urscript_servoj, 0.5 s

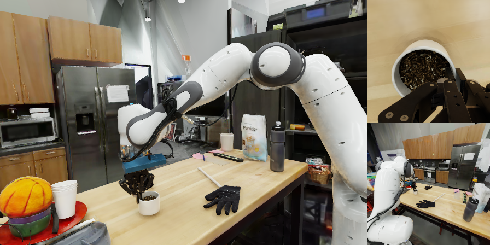R joints 24 25 9 -100 -7 125 46, 549 347 58, -2 -2 -100, 16 99 -2, 7. Camera -125 661 432, 78 -62 -14, -63 -78 -4
servoj([0.4269, 0.4442, 0.1524, -1.7533, -0.1265, 2.1808, 0.8010])
rq_move(234)

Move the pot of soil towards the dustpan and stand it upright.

servoj([0.4264, 0.4771, 0.1519, -1.7369, -0.1281, 2.2228, 0.8143])
rq_move(255)
